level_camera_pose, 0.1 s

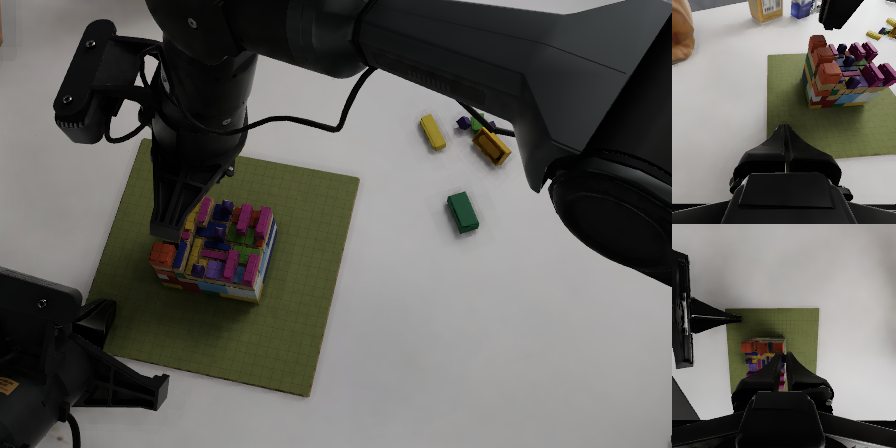R -123 605 305, -22 98 -3, 22 7 97, 6. L -201 674 218, 21 68 70, 96 0 -29, 0. Camera 688, -2 92 40, 100 2 0
R469651326478598497522507597006 L450669304521568570596500471000

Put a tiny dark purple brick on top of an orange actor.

R469651326478597498522507597000 L450670304521570568596500471000
